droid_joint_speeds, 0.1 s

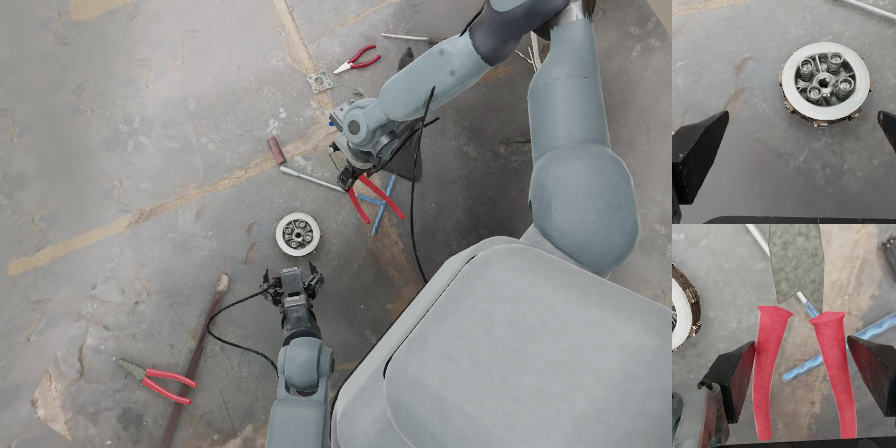R joints 11 40 -95 98 148 -15 38, 321 -222 120, -6 11 -99, -22 -97 -10, 63. L joints 75 -52 19 -111 -23 29 -19, 310 32 144, 58 -38 -72, -61 -79 -8, 93. Camera 156 46 1332, 11 -13 -98, -76 -65 0

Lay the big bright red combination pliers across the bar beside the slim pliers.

[-0.14, 0.10, 0.21, 0.07, 0.49, 0.64, 0.17, 0.78, -0.15, -0.07, 0.14, 0.01, 0.09, 0.12, 0.13, 0.03]
